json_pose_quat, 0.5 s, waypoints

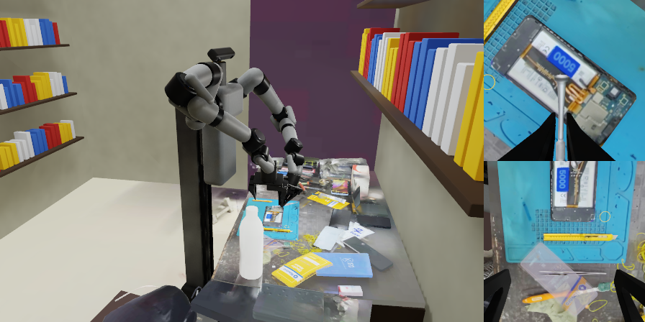R 306 -185 149, -7 25 -96, 98 22 -1, 90. L 319 -35 55, -27 -33 -90, -76 65 -1, 10. Base. Camera 653 -1325 725, -35 87 -34, 93 37 0
{"right": {"position": [0.306, -0.185, 0.149], "rotation": [0.107, -0.621, -0.773, -0.078], "gripper": 0.090}, "left": {"position": [0.319, -0.035, 0.055], "rotation": [0.197, 0.407, -0.886, 0.098], "gripper": 0.010}, "base": [0.000, 0.000, 0.000]}

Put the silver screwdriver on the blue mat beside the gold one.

{"right": {"rotation": [0.108, -0.621, -0.773, -0.078]}, "left": {"position": [0.250, -0.004, 0.056], "rotation": [0.211, 0.215, -0.952, 0.053], "gripper": 0.000}}
